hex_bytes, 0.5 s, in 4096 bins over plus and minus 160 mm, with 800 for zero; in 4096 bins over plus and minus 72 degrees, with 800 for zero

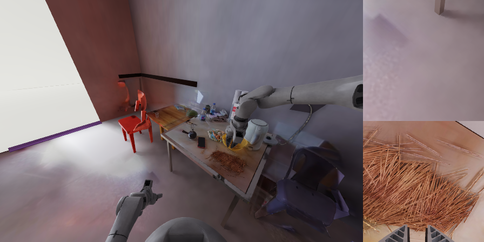R 326 496 523, 6 98 19, -95 0 32, 14. L -210 848 388, -1 87 50, 100 2 -1, 119. Base. Camera 660, 0 50 87, 100 0 0

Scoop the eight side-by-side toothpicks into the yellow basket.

800800800800800800DFF80080080080080080002393E81E81E
